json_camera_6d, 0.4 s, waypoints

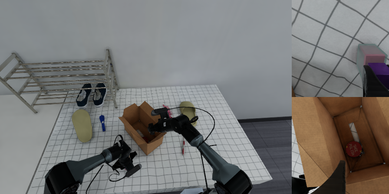R 52 166 766, -40 28 87, 89 -12 44, 75. L -114 390 805, -4 68 73, -82 39 -41, 22. Camera 926, 1 -67 -74
{"right": {"position": [0.052, 0.166, 0.766], "rotation": [-0.228, -0.953, 0.201, 0.888, -0.119, 0.444], "gripper": 0.075}, "left": {"position": [-0.114, 0.390, 0.805], "rotation": [0.571, 0.614, -0.546, -0.820, 0.395, -0.414], "gripper": 0.022}}

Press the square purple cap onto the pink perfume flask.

{"right": {"position": [0.052, 0.166, 0.766], "rotation": [-0.228, -0.953, 0.201, 0.888, -0.119, 0.444], "gripper": 0.076}, "left": {"position": [-0.114, 0.392, 0.808], "rotation": [0.569, 0.615, -0.546, -0.821, 0.395, -0.412], "gripper": 0.044}}
